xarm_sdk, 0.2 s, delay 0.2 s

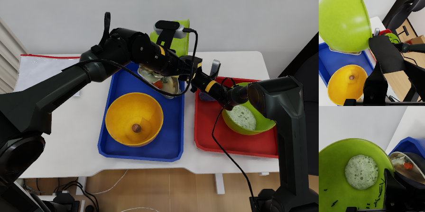R 518 -85 165, 72 67 -17, -22 -2 -98, 6. L 360 -51 366, 28 -54 -79, -53 -78 35, 55. Camera 7 17 849, 45 -1 -89, -1 -100 0
right.set_servo_cartesian([518.3, -84.7, 165.1, -99.9, 7.7, -48.5])
right.set_gripper_position(48)
left.set_servo_cartesian([359.9, -50.6, 365.9, 156.3, -30.1, -21.9])
left.set_gripper_position(466)

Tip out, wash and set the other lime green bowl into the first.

right.set_servo_cartesian([514.4, -134.8, 174.4, -112.4, -6.8, -57.9])
right.set_gripper_position(0)
left.set_servo_cartesian([342.6, -7.8, 369.6, 152.8, -22.4, -10.8])
left.set_gripper_position(153)
